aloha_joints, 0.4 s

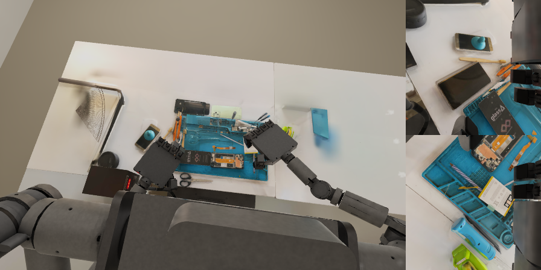R joints 113 -62 10 82 -76 -23 -67, 311 -160 124, -19 -8 -98, -98 6 19, 72, tips -106 -35 153, -141 -110 151, -121 -132 153, -52 -80 42, -35 -101 40. L joints -25 -99 -73 112 -141 -32 11, 209 220 151, 7 26 -96, 96 23 13, 76, tips -107 43 150, -142 125 146, -117 143 148, -47 84 40, -29 104 40. Camera 87 50 1035, 29 4 -96, 14 -99 0
[-0.428, -1.726, -1.271, 1.952, -2.459, -0.567, 0.199, 0.45, -0.107, 0.043, 0.150, -0.142, 0.125, 0.146, -0.117, 0.143, 0.148, -0.047, 0.084, 0.040, -0.029, 0.104, 0.040, 1.975, -1.084, 0.180, 1.438, -1.335, -0.407, -1.163, 0.45, -0.106, -0.035, 0.153, -0.141, -0.110, 0.151, -0.121, -0.132, 0.153, -0.052, -0.080, 0.042, -0.035, -0.101, 0.040]

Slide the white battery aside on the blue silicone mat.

[-0.433, -1.720, -1.276, 1.947, -2.463, -0.569, 0.193, 0.45, -0.107, 0.043, 0.150, -0.142, 0.125, 0.146, -0.117, 0.143, 0.148, -0.047, 0.084, 0.040, -0.029, 0.104, 0.040, 2.103, -1.266, 0.118, 1.140, -1.500, -0.247, -0.903, 0.43, -0.106, -0.035, 0.153, -0.141, -0.110, 0.151, -0.121, -0.132, 0.153, -0.052, -0.080, 0.042, -0.035, -0.102, 0.040]
